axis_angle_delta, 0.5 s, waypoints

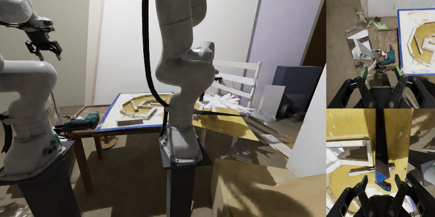R 279 -523 134, 1 0 -100, -92 40 -1, 88. L 350 371 384, 48 0 -88, 1 -100 1, 88. Camera -579 -153 414, 93 -12 -36, -13 -99 0

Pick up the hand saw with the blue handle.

right position: -0.2 0.4 -9.9; rotation: 0.61 0.70 0.37 0.8
